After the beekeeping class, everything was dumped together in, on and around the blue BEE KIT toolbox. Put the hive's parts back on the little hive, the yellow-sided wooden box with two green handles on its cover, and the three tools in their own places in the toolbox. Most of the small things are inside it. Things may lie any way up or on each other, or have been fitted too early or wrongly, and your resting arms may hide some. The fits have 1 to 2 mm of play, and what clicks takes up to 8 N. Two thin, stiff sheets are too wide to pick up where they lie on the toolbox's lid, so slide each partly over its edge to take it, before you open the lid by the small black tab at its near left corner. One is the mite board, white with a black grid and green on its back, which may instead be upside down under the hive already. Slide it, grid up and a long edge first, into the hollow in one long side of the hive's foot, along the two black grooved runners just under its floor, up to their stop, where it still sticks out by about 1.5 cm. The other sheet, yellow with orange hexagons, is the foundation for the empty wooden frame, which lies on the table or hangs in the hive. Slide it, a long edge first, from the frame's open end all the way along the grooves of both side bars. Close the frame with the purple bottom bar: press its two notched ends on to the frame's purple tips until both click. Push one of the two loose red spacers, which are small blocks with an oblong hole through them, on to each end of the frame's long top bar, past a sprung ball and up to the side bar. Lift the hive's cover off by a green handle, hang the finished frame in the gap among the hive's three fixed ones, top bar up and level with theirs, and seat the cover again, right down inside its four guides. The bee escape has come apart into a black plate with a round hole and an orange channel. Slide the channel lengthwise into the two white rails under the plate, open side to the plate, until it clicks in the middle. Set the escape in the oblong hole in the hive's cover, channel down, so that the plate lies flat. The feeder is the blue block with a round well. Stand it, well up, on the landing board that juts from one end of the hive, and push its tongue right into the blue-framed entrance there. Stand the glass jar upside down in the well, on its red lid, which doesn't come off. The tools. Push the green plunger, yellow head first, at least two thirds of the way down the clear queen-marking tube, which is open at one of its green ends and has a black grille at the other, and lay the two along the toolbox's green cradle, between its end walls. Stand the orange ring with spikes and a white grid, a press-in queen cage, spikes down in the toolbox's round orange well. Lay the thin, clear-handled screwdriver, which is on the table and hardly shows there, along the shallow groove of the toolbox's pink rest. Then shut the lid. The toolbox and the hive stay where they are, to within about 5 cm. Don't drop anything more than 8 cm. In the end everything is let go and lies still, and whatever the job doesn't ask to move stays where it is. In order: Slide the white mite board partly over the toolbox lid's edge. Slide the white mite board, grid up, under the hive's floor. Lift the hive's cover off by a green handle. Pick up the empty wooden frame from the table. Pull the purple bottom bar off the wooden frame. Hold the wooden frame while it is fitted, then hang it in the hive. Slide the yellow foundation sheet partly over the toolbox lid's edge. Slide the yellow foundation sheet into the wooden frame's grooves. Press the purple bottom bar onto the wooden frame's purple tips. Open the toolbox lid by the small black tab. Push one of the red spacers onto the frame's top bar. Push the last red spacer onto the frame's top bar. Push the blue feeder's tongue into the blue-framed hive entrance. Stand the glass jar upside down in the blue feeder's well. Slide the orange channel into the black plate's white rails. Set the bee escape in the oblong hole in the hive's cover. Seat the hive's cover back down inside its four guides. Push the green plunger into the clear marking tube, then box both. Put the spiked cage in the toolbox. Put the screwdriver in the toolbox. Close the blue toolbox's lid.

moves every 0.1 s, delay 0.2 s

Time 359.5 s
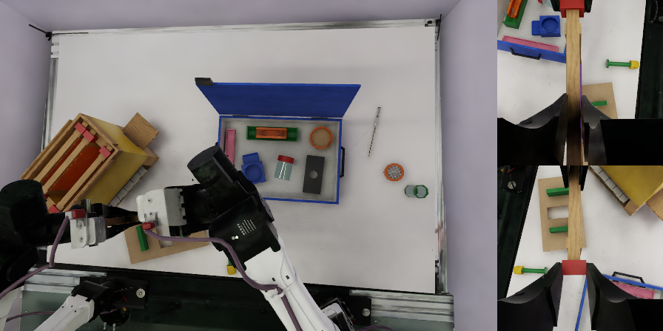C582 R449654240417552483483504598025 L427657237587548511515496401014

L520499507502505492490
L518498506503506492490
R497499497 L519497504504507491490
R496497495 L518495503504508492490
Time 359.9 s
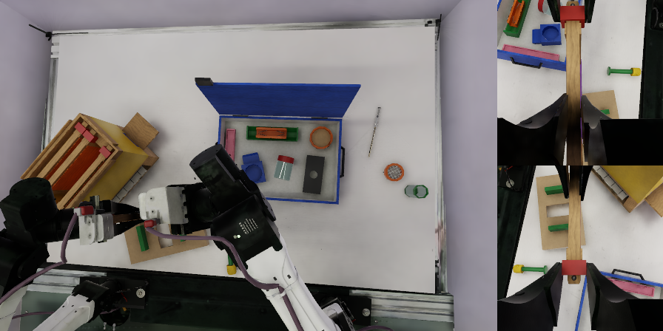C582 R450655241417554484484505599025 L431658239589545511514495401014

R495496495500498502490 L518494502505508491490
R494494495500498503490 L517491502505508492490
R493493495500497504490 L516490502506507492490
R493492494500497504490 L515489501506507493490
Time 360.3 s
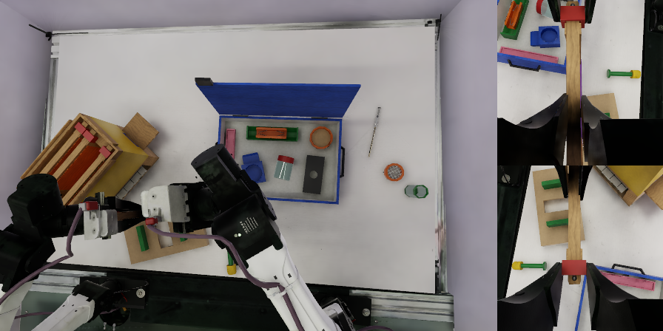C582 R451656242418556486486505599025 L432660240589544509513494401014

R492492494500497504490 L515489501506507493490
R492492494500497504490 L512489500505506494490
R492492494500497504490 L510489499505504495490
R492492494500497504490 L506489498504503497490
R493492495500497504490 L503489497504501499490
R493492495500497504490 L501489496504501500490
R493492495501497504490 L499489496503499501490
R494492497501498504490 L497489497503498502490
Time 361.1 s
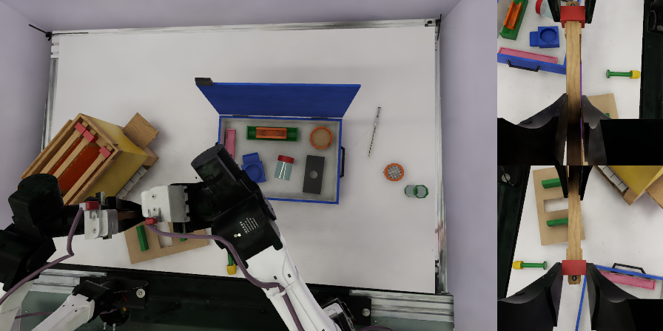C582 R451656242419556486486505599025 L432660240590544509513493401014

R496493499501498504490 L495490497503498502490
R497493501501499504490 L495491499504498502490
R498494502502500503490 L497492501504498502490
R500496503 L499494502504499502490
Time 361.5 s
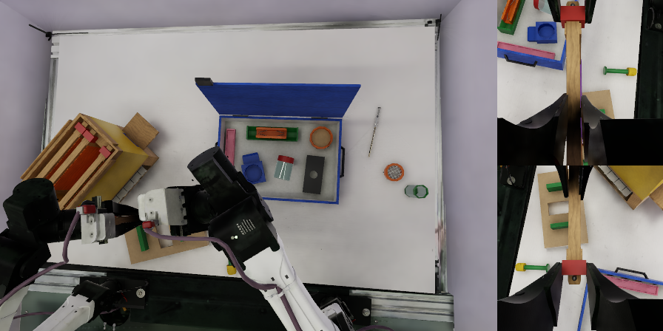C582 R450656240418555483484506599025 L431659238588546510515492401014

R501498503 L500496503503499501490
R502499503 L501497502503500501490
R502499502 L501497502
R502499502 L501497502
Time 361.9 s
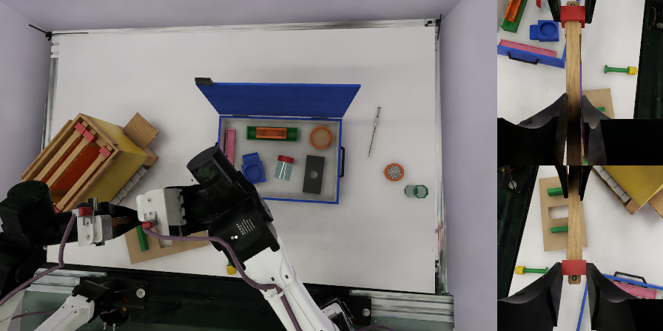C582 R449655240417553483483505598025 L430658237588547511516493402014

R502499502 L501497502
R503500501 L502498501
R503500501 L502499501
R503501501 L502500501
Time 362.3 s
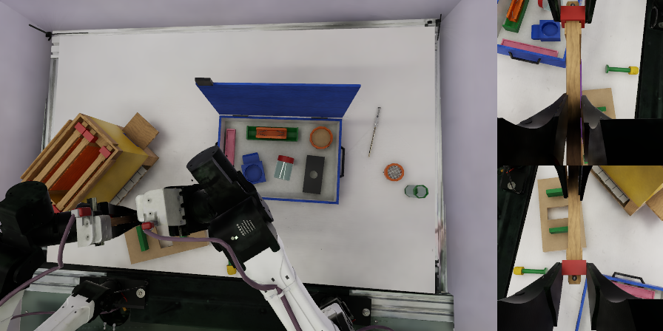C582 R448654241417552483483504598025 L430657238587547512517494402014

R502503501 L501501501
R502503501 L501501501
R502503501
R502503501
R502503501
R501503501
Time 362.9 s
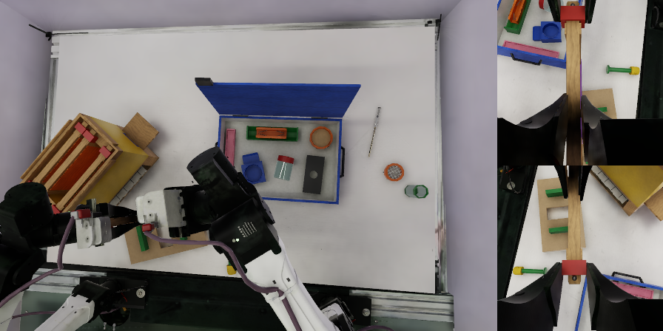C582 R449654240416552484483503599025 L430657238587547513517496401014

R501503501
R501503501
R501503501499500499514
R501503501499500499514
R501503501499500499513
R504506501499501497500 L498501500
R506507502498502495500 L497500499
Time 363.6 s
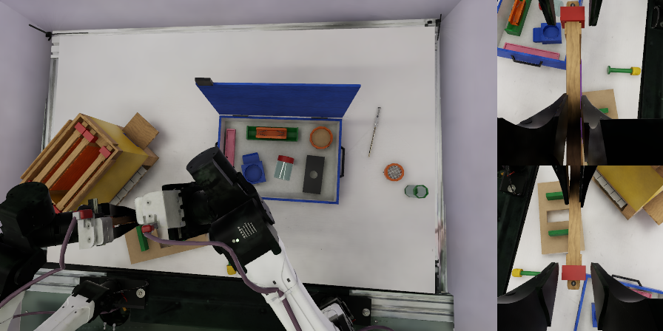C582 R448653240415551483482502598037 L431657238587547512516497401014

R506508502498502495500 L497500499
R506507502498502495500 L497500498
R506506503499502496500 L498500498
R506503505500502496500 L498500498
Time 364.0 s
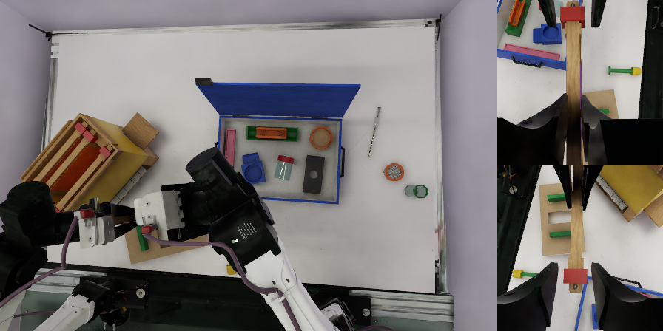C582 R448652240415550482481503598038 L431657238588547512515497401014

R506501506500502497500 L498500498
R506499506 L498500498
R504502506 L499500498
R503506506
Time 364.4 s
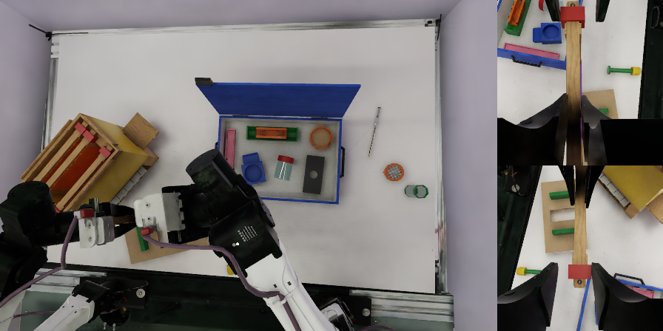C582 R449652239416551483482504598038 L431657238587547512515496401014

R502508507
R501509507
R501508508
R501508508
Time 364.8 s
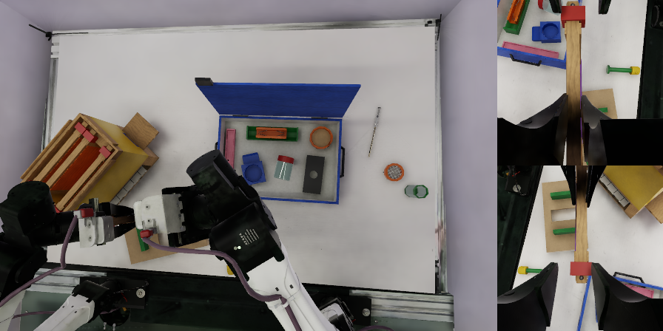C582 R449650239416552483482504598038 L431657238587547512516496401014

R501507507
R501506504
R500502501
hold
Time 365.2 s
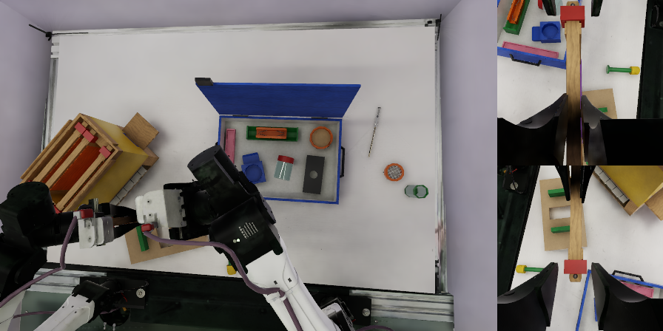C582 R450652240417553483483505598038 L430657237587547512516496401014

hold
R503495500
R506491501
R511484502
R515480503
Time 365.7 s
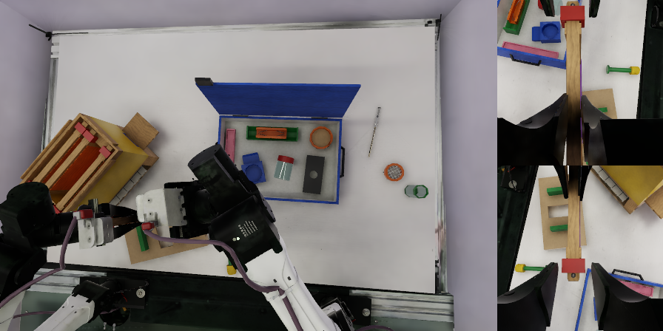C582 R450652241417553483483504598038 L430657237587547512516496401014

R512486500
R507494496497498500500
R503501492495498500500
R500502492496498500500
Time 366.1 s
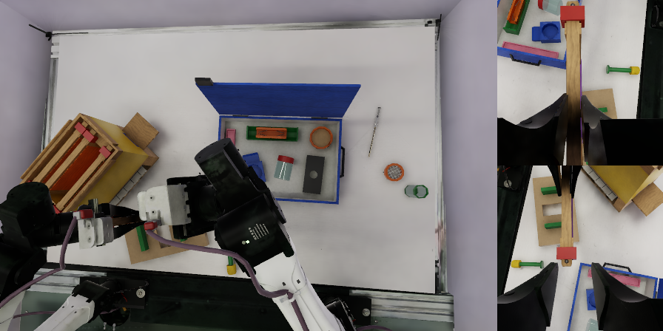C582 R454646244417553487485500599038 L430657237587547512516496401014

R498500494497498501500
R497500495497498501500
R498499496497498502500
R498499497
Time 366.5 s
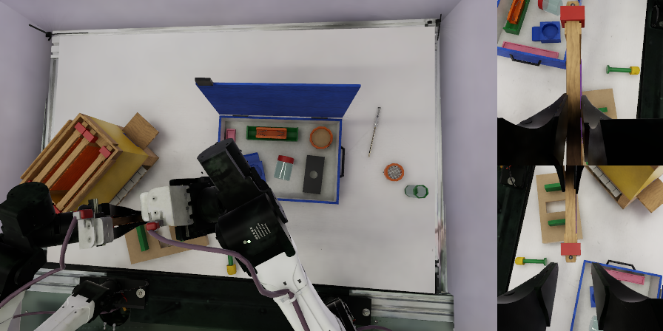C582 R455647243417554485484503599038 L430657237587547512516496401014

R498498498
R499497498
R499498499
hold
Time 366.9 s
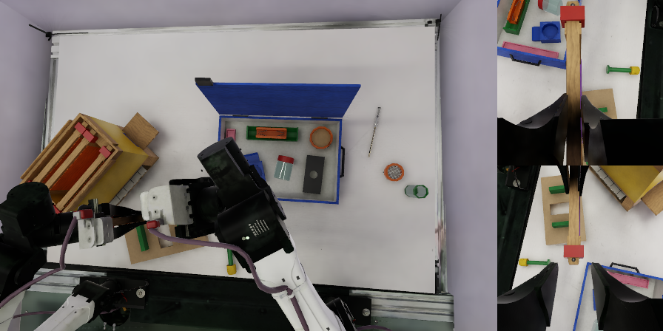C582 R454647242417553483483505598038 L430657237587547512516496401014

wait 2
R504499498 L499496501501499499490
R507500494 L497492502502498499490
R514500488 L493482503504496499490
R521499481 L490473503507495499490
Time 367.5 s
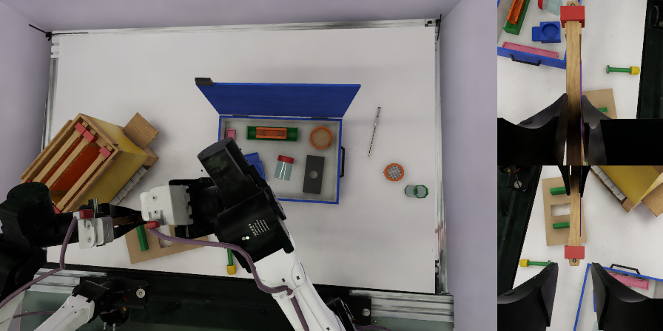C582 R454647242417552482482505598038 L430657238587547512516496401014

R529494475503501501500 L486460503510493498490
R533492470504500501500 L482450502512491498490
R526493475504500501500 L485458500509492499490
R516495484 L484460497509492499490
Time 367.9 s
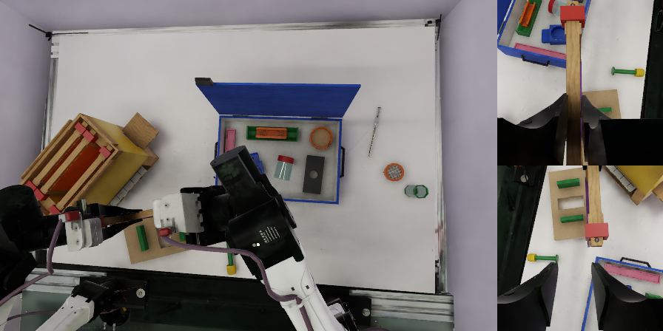C582 R460648237417553482483507598038 L428651239587545519520501402014

R507500492 L483462495508492500490
R503504496 L481462496508490500490
R503505497 L479455493510489500490
R503504497 L479454490511489500490
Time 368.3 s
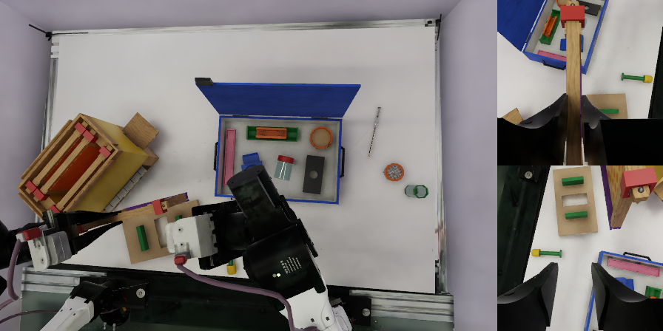C582 R464645232417553484483503598038 L423640239587540529527510404014

R503504497 L478454488511488501490
R503502497 L475456489511487501490
R502500498 L473459490509485502490
R502498498 L476469494506486502490
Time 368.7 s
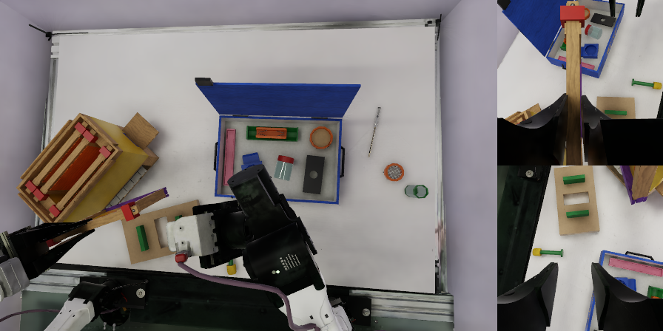C582 R464647232417553483483504598038 L418625236585534540535521409014

R501498498 L473478504502485503490
R501498498 L469487513498483503490
L464498525493482503490
L463507534490483503490
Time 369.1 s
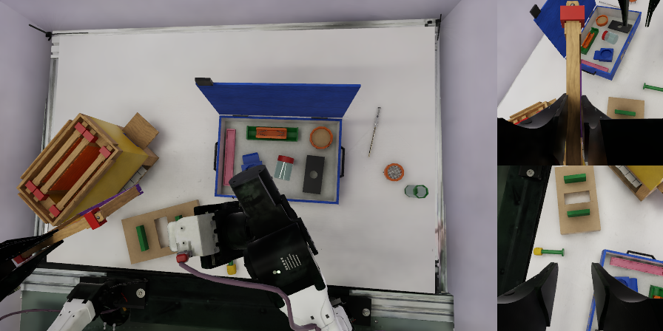C582 R465647232417553483483505598038 L412615234581529550543528414014

L466517537487485503490
L465521537486486503490
L464519533488487504490
L462517530489486504490
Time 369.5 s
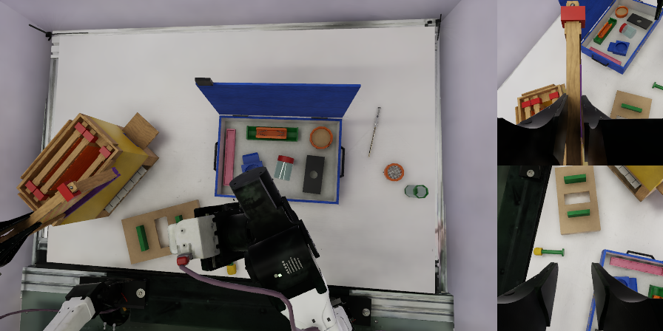C582 R465646231417553483483504598038 L403614241573533560556521420014

L472510519493490505490
L472512517493491504490
L473514516492491504490
L470514517492490503490
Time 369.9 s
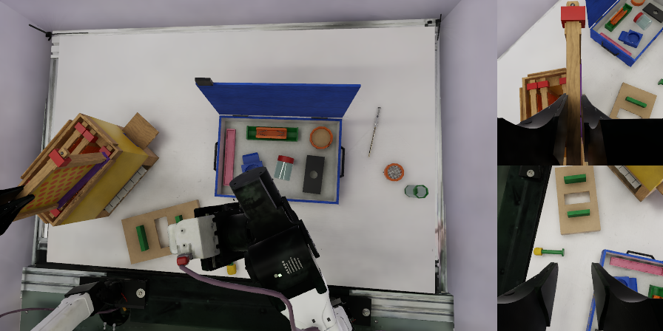C582 R465646231417553483483504598038 L393621252566542562565509424014

L472515517492491504490
L480511511495494504490
L483509508496495504490
L485508505497495504490
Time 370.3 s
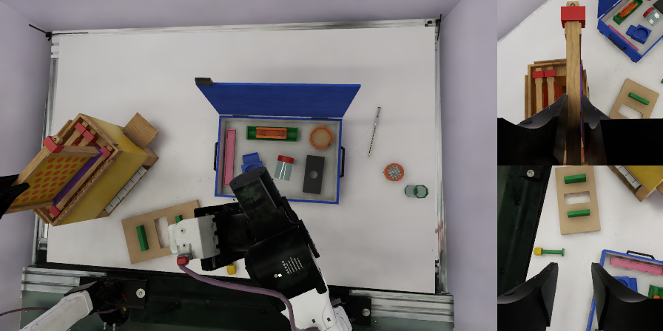C582 R465646231417553483483504598038 L387624257563546563569503428014

L485508505497495504490
L485509506497495504490
L485510507497496504490
L485511507497496504490
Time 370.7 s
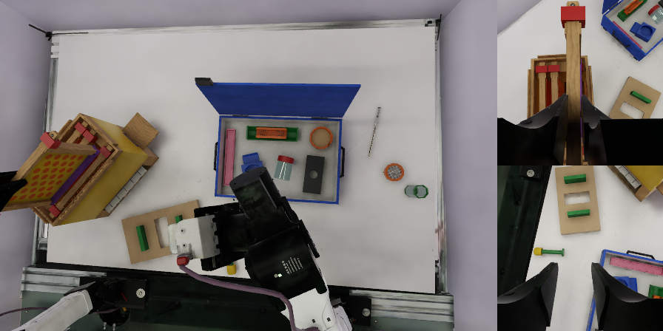C582 R465646231417553483483504598038 L384626258561548563571501430014

L485512507496496504490
L487511506496496504490
L489510505497496504490
L491508503497497504490
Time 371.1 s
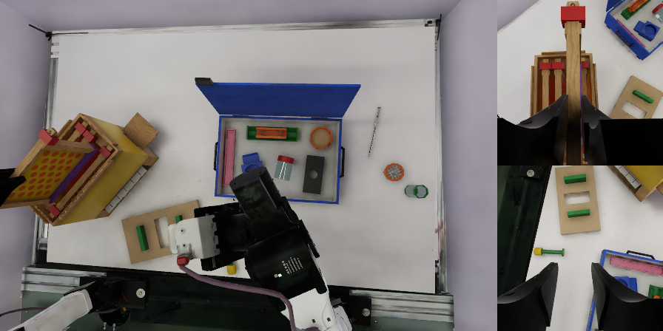C582 R465646231417553483483504598038 L382628260560549563573500432014

L492507502498497504490
L492506502498497504490
L492506502498497504490
L493505502498498503490
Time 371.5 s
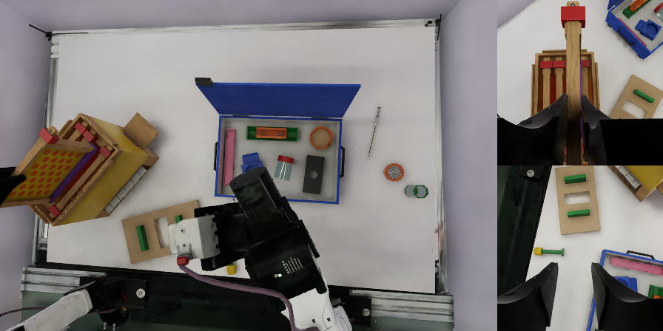C582 R465646231417553483483504598038 L381629260559550563573500432014

L495504501
L497502501
hold
L501497499
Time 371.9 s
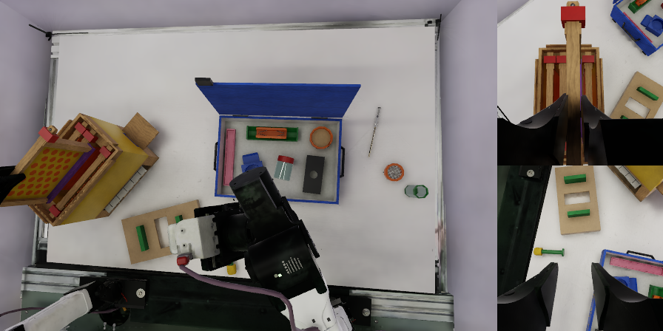C582 R465646231417553483483504598038 L379631261556553563575500433014

L501496499
L501496499
L501497499
L501498499
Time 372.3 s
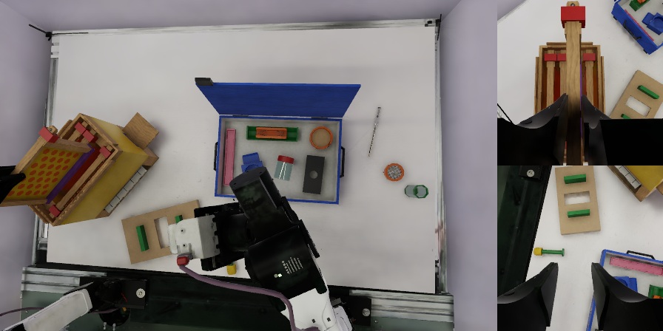C582 R465646231417553483483504598038 L379631261556554563575500434014

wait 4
L502502500
L502505500
L502508500
L502510500
